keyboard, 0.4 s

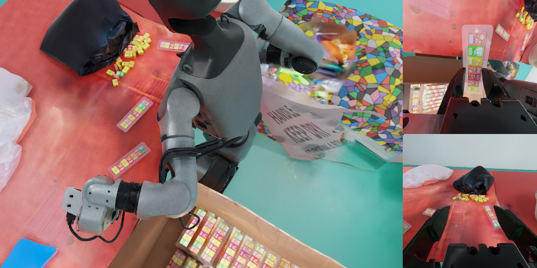R -45 857 687, -88 31 36, 38 3 92, 82. L -200 829 214, -1 89 45, 25 -43 87, 29. Camera 1047, 0 91 42, 100 0 0

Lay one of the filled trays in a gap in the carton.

L> d43 r6 s23 k1 q11 l3 x12
